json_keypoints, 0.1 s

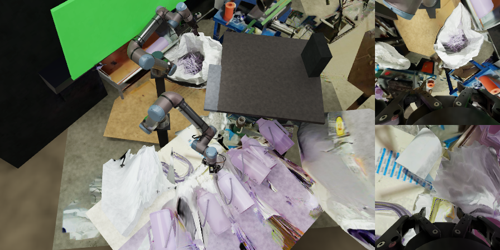R 378 -765 388, 6 -6 -100, 84 -54 8, 88. L 370 332 724, 48 1 -88, 1 100 2, 88. Camera 122 -1442 2481, 4 45 -89, 100 -8 1
{"right": {"points": [371.1, -757.8, 507.7, 333.3, -735.5, 383.7, 423.2, -794.0, 392.5]}, "left": {"points": [311.7, 330.8, 829.2, 370.4, 385.7, 725.1, 369.1, 278.1, 723.3]}}

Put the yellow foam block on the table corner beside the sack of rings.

{"right": {"points": [374.2, -756.5, 485.4, 336.7, -735.5, 361.1, 427.5, -792.5, 370.8]}}
